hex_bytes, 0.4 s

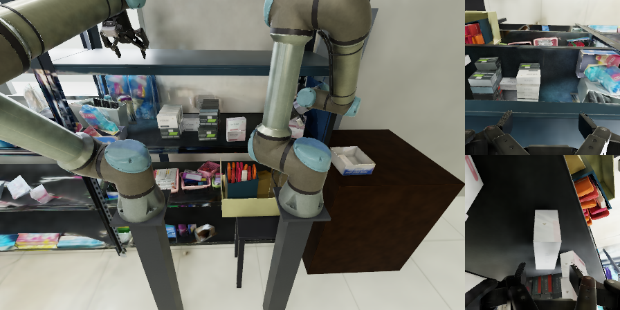R 194 488 1046, -67 67 33, -44 0 -90, 60. L -376 156 913, -1 88 47, -100 1 -5, 88. Camera 697, 1 54 84, 100 -2 0

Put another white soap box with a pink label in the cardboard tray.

8637F29328008008004EC800800800800800800000
